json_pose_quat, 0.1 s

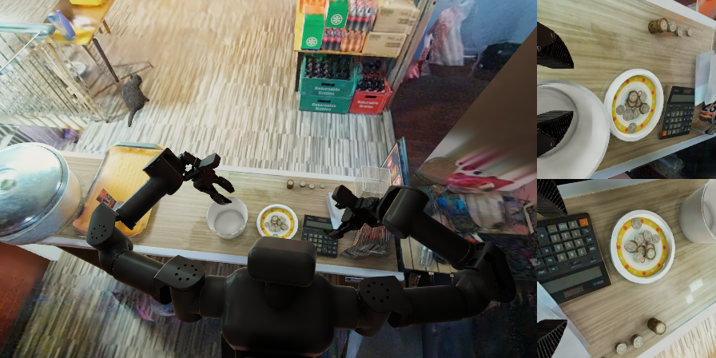R 328 -177 152, 20 45 -87, 92 -39 1, 105. L 415 213 113, -14 -66 -74, -99 4 15, 48. Camera -113 21 1192, 50 3 -87, 8 -100 0
{"right": {"position": [0.328, -0.177, 0.152], "rotation": [0.139, -0.806, -0.533, -0.215], "gripper": 0.105}, "left": {"position": [0.415, 0.213, 0.113], "rotation": [0.306, 0.664, -0.654, 0.197], "gripper": 0.048}}

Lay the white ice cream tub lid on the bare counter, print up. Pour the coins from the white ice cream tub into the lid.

{"left": {"position": [0.417, 0.226, 0.144], "rotation": [0.304, 0.663, -0.655, 0.199], "gripper": 0.075}}
